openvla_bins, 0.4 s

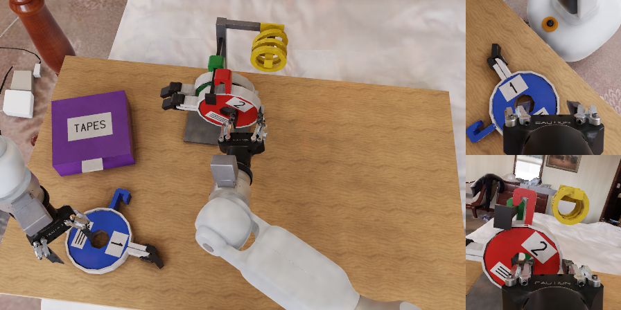R 35 -96 986, 17 -74 65, 98 4 -22, 47. L -317 193 932, 18 60 78, -75 59 -29, 67. Camera 1072, 0 -44 -90

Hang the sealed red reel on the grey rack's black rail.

124 123 130 128 128 128 13 128 128 128 128 128 128 172
